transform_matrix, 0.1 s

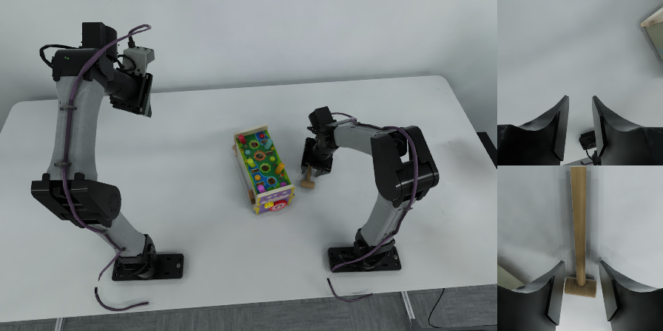R 299 -198 19, 21 11 -97, -24 -96 -16, 43. L 343 284 306, 48 -19 -86, -35 -94 1, 29. Camera -182 12 898, 50 0 -86, -3 -100 -2
right matrix: 0.946 -0.245 0.212 0.299 -0.272 -0.956 0.108 -0.198 0.177 -0.159 -0.971 0.019; gripper: 0.043
left matrix: 0.803 -0.352 0.480 0.343 -0.298 -0.936 -0.188 0.284 0.516 0.008 -0.857 0.306; gripper: 0.029

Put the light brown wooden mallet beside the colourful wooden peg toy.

right matrix: 0.947 -0.226 0.227 0.303 -0.257 -0.959 0.119 -0.196 0.190 -0.171 -0.967 0.016; gripper: 0.040
left matrix: 0.804 -0.352 0.479 0.343 -0.298 -0.936 -0.188 0.284 0.515 0.008 -0.857 0.306; gripper: 0.030
